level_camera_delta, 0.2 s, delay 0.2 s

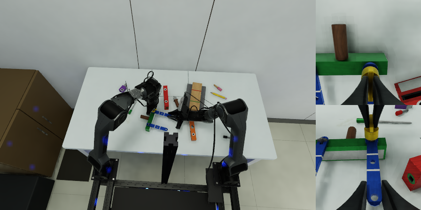R 63 968 481, -85 46 26, 29 1 96, 18. L -37 930 510, -1 100 0, 29 0 96, 5. Camera 1016, -1 87 49, 100 1 0

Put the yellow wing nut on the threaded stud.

R500500500500500500482 L499500501500500500515
